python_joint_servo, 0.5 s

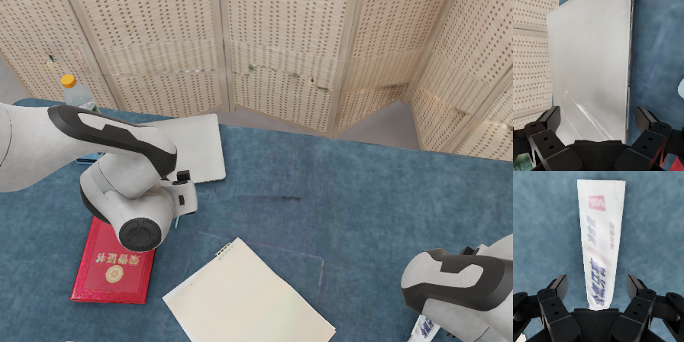R joints -18 -4 -9 -169 1 158 -41, 266 -383 49, -10 7 -99, -54 -84 -1, 70. L joints 44 25 -43 -144 146 142 -102, 519 245 45, 71 20 -68, -65 -19 -74, 85. Camera 70 -45 903, 50 7 -87, 13 -99 0
right.servo_j([-0.318, -0.069, -0.159, -2.949, 0.017, 2.759, -0.709])
right.gripper.move(0.070)
left.servo_j([0.763, 0.441, -0.752, -2.510, 2.548, 2.480, -1.787])
left.gripper.move(0.085)

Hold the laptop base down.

right.servo_j([-0.258, -0.227, -0.129, -2.858, 0.089, 2.490, -0.560])
right.gripper.move(0.065)
left.servo_j([0.762, 0.452, -0.749, -2.502, 2.549, 2.479, -1.782])
